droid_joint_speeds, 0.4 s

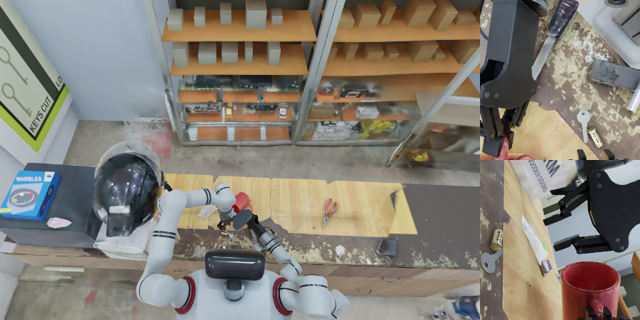R joints -3 109 -133 -81 -167 22 115, 393 -39 83, 79 61 -10, 28 -20 94, 10. L joints 80 84 -11 69 64 64 -111, 334 50 77, 0 0 -100, -74 67 0, 24. Camera -138 -9 1342, 55 0 -83, 2 -100 1

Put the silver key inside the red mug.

[0.00, 0.00, 0.00, 0.00, 0.00, 0.00, 0.00, 1.00, 0.00, 0.03, 0.00, 0.04, 0.02, -0.05, 0.06, 0.61]
